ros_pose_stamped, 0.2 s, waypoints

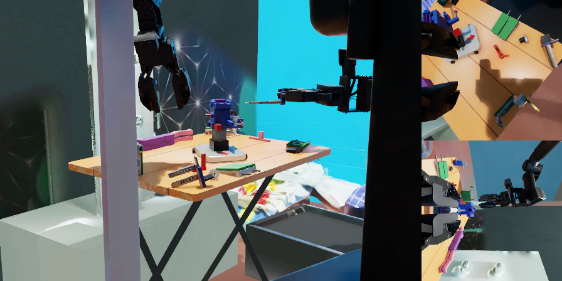R 308 -154 153, 32 95 3, 95 -32 2, 11. L 372 167 139, 6 -26 -96, 64 75 -16, 43. Camera -696 858 311, 78 -60 -20, -61 -79 0
right_pose: {position: {x: 0.3075, y: -0.1545, z: 0.1525}, orientation: {x: -0.562, y: -0.410, z: -0.587, w: 0.414}}
right_gripper: {position: 0.0111}
left_pose: {position: {x: 0.3724, y: 0.1668, z: 0.1390}, orientation: {x: 0.332, y: 0.933, z: -0.113, w: 0.075}}
left_gripper: {position: 0.0433}

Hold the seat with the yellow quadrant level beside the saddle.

right_pose: {position: {x: 0.3075, y: -0.1544, z: 0.1525}, orientation: {x: -0.562, y: -0.410, z: -0.587, w: 0.414}}
right_gripper: {position: 0.0000}
left_pose: {position: {x: 0.3714, y: 0.1858, z: 0.1313}, orientation: {x: 0.257, y: 0.960, z: -0.095, w: 0.051}}
left_gripper: {position: 0.0449}
